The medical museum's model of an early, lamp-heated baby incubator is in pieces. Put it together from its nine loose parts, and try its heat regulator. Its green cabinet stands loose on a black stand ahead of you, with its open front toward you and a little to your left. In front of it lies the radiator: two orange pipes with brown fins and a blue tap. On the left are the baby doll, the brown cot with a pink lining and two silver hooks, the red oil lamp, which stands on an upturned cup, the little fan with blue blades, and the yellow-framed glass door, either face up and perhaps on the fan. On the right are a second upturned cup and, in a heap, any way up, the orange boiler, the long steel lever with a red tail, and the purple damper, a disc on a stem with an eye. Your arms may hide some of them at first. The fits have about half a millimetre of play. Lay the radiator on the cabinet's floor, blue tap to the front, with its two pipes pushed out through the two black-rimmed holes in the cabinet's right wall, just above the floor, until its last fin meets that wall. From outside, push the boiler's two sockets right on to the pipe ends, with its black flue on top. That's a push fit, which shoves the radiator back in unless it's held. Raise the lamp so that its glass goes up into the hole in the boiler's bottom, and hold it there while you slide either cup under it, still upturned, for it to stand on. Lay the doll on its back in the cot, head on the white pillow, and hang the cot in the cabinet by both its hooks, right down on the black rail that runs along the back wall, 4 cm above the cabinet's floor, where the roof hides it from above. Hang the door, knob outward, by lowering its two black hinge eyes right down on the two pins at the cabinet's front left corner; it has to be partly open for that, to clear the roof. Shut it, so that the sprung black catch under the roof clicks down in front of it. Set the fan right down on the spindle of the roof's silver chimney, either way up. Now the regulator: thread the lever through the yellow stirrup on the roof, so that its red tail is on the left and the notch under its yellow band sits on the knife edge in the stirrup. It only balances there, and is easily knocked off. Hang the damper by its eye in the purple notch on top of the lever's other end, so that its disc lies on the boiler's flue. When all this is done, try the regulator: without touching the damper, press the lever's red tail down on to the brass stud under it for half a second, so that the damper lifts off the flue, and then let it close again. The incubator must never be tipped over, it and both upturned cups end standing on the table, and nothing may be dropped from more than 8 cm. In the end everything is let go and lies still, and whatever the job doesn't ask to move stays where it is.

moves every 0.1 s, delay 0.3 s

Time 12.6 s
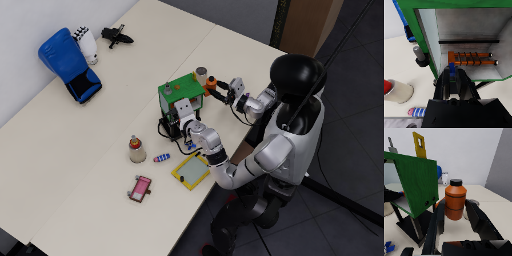C556 R518771478415491551552500586038e589766485 L484775452453539579586501551010e528776388

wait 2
L501500499
L503500499
L503500499
L502501499
hold
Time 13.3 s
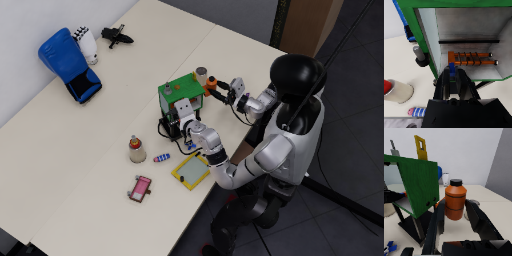C556 R518770478415491551551501586038e589766485 L485775452453539579586501551010e528776388

hold
hold
hold
hold
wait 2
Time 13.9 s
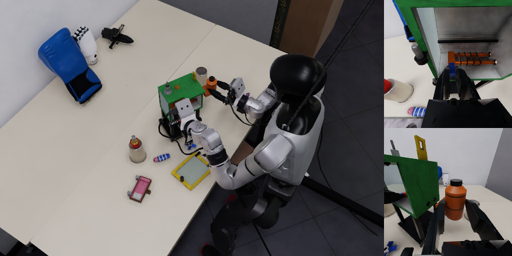C556 R518770478415491551551501586038e589766485 L485775452453539579586501551010e529776388

hold
L501499500
L501500500
L502500501
L502501501
L503501502
L503501502
L503501502
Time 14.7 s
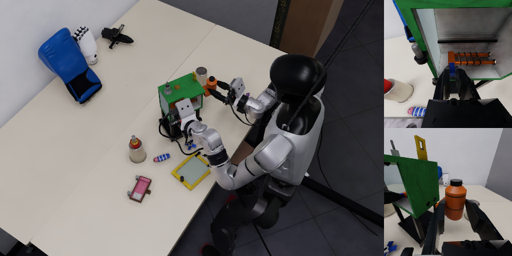C556 R518770478415491551551501586038e589766485 L485775452453538579586501551010e529776388

L503500501
L503500501
L503500502
L503501502
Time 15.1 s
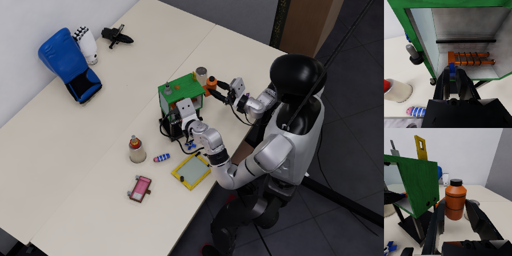C556 R518770478415491551551501586038e589766485 L486775452453538579586501551010e529776389

L503501502
L503500501
L503501501
L502500501
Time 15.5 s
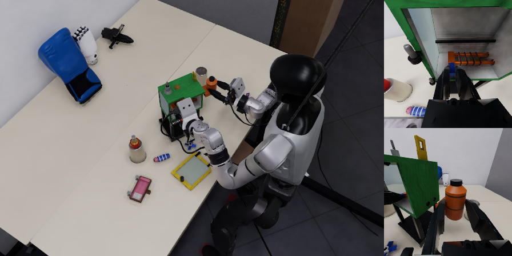C556 R518770478415491551551501586038e589766485 L486775452452538579586501552010e530777389

L502500502
L502501502
L502501501
L502500501
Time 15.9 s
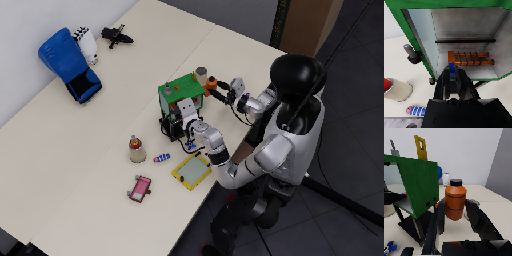C556 R518770478415491551551501586038e589766485 L486775452452538579585501552010e530777389

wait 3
L499500500
L497500499
L496500499
L497500499
L498500499
L499500499
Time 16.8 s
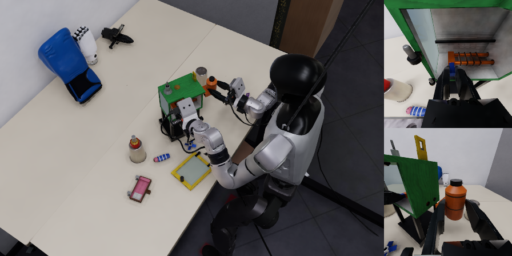C556 R518770478415491551551501586038e589766485 L486775452452539579586501551010e530776389

L500500500
hold
L501500500
L501500501
hold
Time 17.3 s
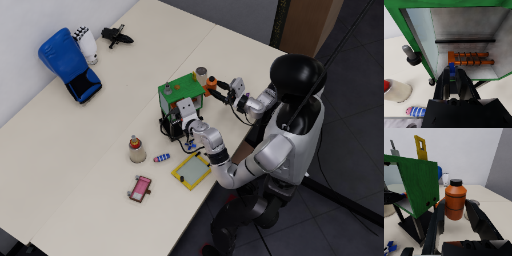C556 R518770478415491551551501586038e589766485 L486775453453539579586501551010e529776389

hold
hold
hold
L502500501
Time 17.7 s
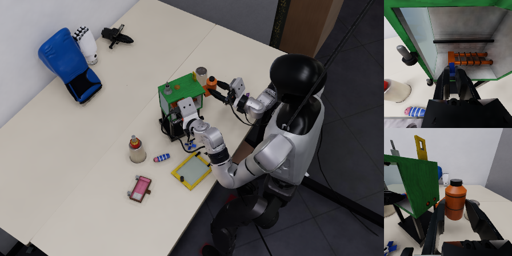C556 R518770478415491551551501586038e589766485 L487775453453539579586501551010e530777390

L506500503
L508500504
L507500504
L506500503
L506500503
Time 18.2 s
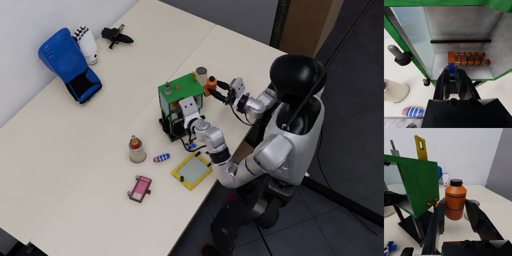C556 R518770478415491551551501586038e589766485 L488775454453539579586501551010e530777390

L506500503
L506501503
L503500502
hold
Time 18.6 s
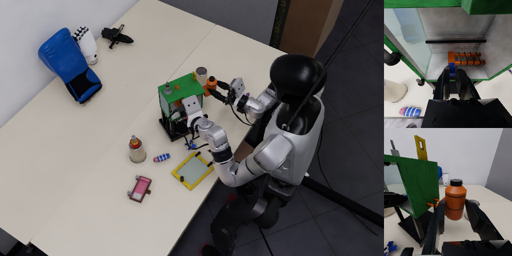C556 R518770478415491551551501586038e589766485 L491775455452539579586501551010e532778392

hold
hold
R498502499
R497503498498499499490
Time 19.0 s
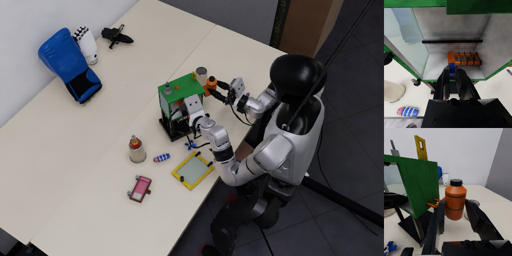C556 R518770478415491551551501586038e589767485 L492775456452539579586501551010e532778392

R498502499
R499501500e502503498
Re502503498
hold
R499498500
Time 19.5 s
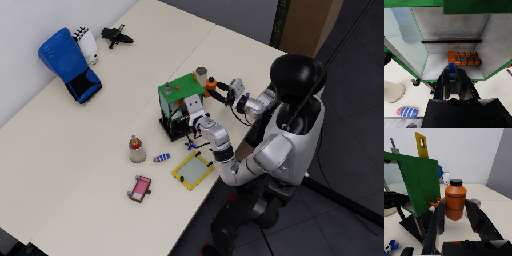C556 R518771477414492551551502586038e588767485 L492775456453539579586501551010e532778392

hold
hold
hold
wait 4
L501500500
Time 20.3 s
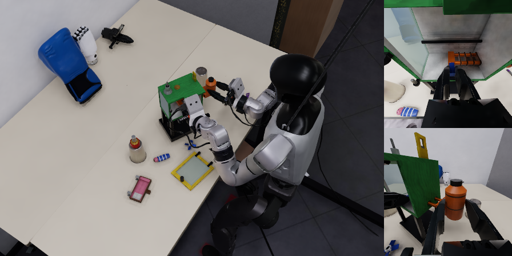C556 R518771477414492551551502586038e589768484 L492775456452539579586501551010e532778393

R500501500
R498500499 L501500501
R498501499
R497501499e502508493
R497500499e502508493 L502501501
R496499499 L502501501
R496499498 L502500501
R495500497 L502500501
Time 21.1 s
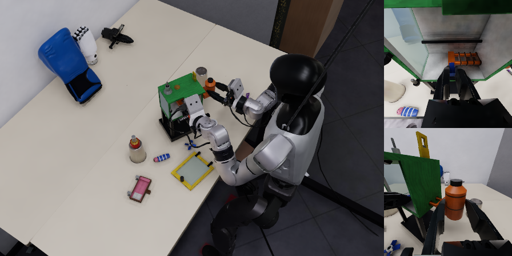C556 R517771477414493551551502586038e589769484 L492775456452539579586501551010e532778393

R493500496 L502501501
R494500497 L502500501
R494500497e497507493 L502500502
R493500496e497508492 L502501502
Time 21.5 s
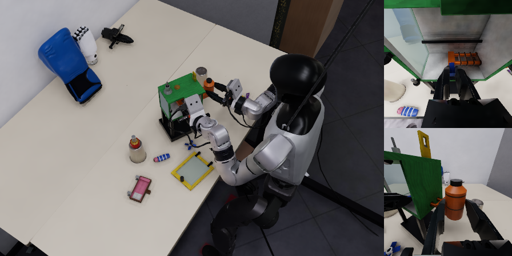C556 R516771476414492551551502586038e589770482 L492775456452539579586502552010e533778393

R494500497 L502501502
R493500496 L502500502
R493500496 L502501502
R494500496 L502501502
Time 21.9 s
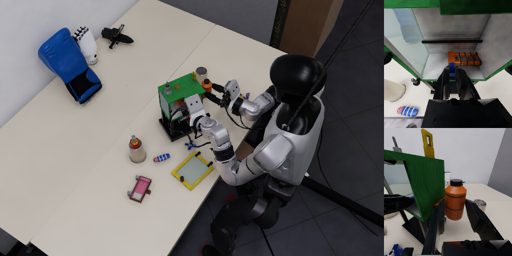C556 R513771475414493551551502586038e587772480 L492775456451539578585502552010e533778393

R496500498 L502501502e497499496
R497500498 L503501502e497499496
R497500498e500503496 L503501502
R497500498e500503496 L503501501
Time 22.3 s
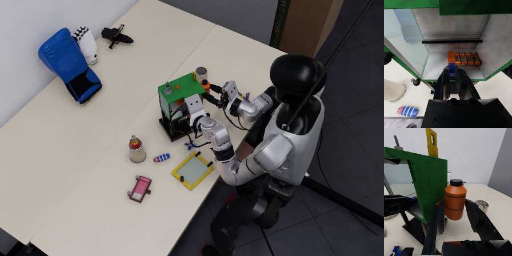C556 R512771475415492552552502586038e586773479 L492775456451538578585502553010e533778393

R497500498 L502500501
R500500500500500500490 L500500500500500500491
hold
hold
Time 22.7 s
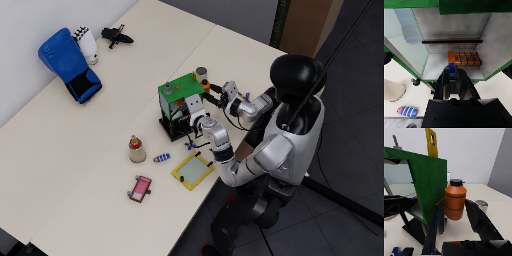C556 R512771475415492552552502585038e586774478 L492775456450538578585502553010e532778392

hold
R500500500500498500490
R500500500500497500490 L500500501500501499491
R499500500500497500514 L500500501500501499515
R500500499499498500511 L500500501500501499515
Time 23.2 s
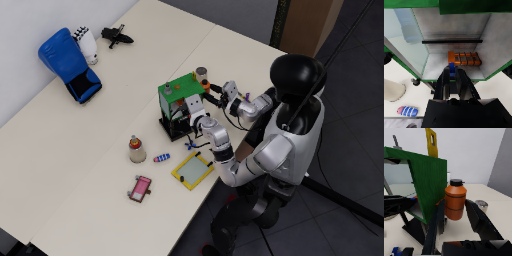C556 R512771475415492552552502585038e586774478 L492775456450538578585502553010e532778392

R500501499499499500509 L500499500500500500512
L497499498
R500502501 L496499497
R500502501 L497499498
